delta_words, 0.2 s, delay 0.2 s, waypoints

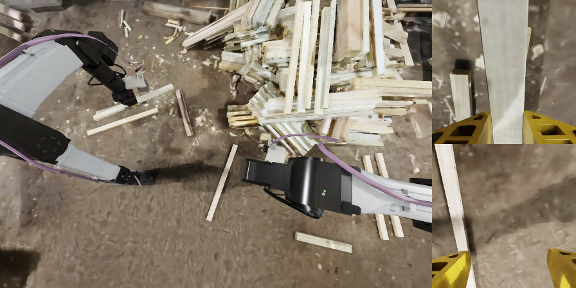R 154 446 -31, 0 100 0, 95 0 -32, 61. L -369 498 279, -1 100 -6, 44 -5 -89, 23. Camera 606, -1 99 16, 100 1 0

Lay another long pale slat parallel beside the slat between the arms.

R right 73 up 10 away 17 ccw 4 tipright 1 open 1 L right 56 up 4 near 47 ccw 11 tipleft 1 close 14
